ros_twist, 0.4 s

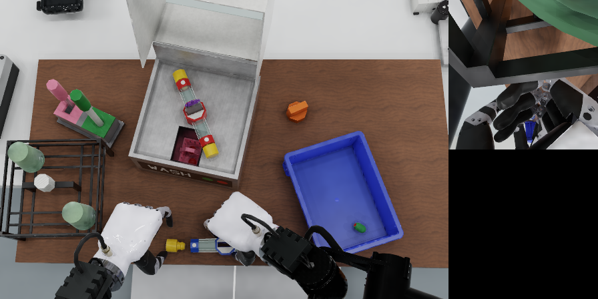R 235 29 49, -37 37 -85, 70 71 1, 36, tips -56 110 186, -63 170 204, -63 120 151, -83 124 141, -103 129 132. L 241 130 80, -7 -53 -84, 99 -15 1, 41, tips 35 108 188, 38 184 198, 43 127 147, 64 131 139, 85 135 132. Camera 159 4 976, 26 3 -96, 2 -100 -3

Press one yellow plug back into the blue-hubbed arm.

right_twist: {linear: {x: 0.001, y: 0.000, z: 0.000}, angular: {x: 0.00, y: 0.00, z: 0.00}}
right_gripper: {position: 0.000}
right_thumb: {thumb_x: 0.000, thumb_y: 0.000, thumb_z: 0.000}
right_index: {index_x: 0.000, index_y: 0.000, index_z: 0.000}
right_middle: {middle_x: 0.000, middle_y: 0.000, middle_z: 0.000}
right_ring: {ring_x: 0.000, ring_y: 0.000, ring_z: 0.000}
right_little: {little_x: 0.000, little_y: 0.000, little_z: 0.000}
left_twist: {linear: {x: -0.009, y: 0.004, z: -0.016}, angular: {x: 0.01, y: 0.01, z: 0.04}}
left_gripper: {position: 0.046}
left_thumb: {thumb_x: 0.000, thumb_y: 0.000, thumb_z: 0.000}
left_index: {index_x: 0.000, index_y: 0.000, index_z: 0.000}
left_middle: {middle_x: 0.000, middle_y: 0.000, middle_z: 0.000}
left_ring: {ring_x: 0.000, ring_y: 0.000, ring_z: 0.000}
left_little: {little_x: 0.000, little_y: 0.000, little_z: 0.000}
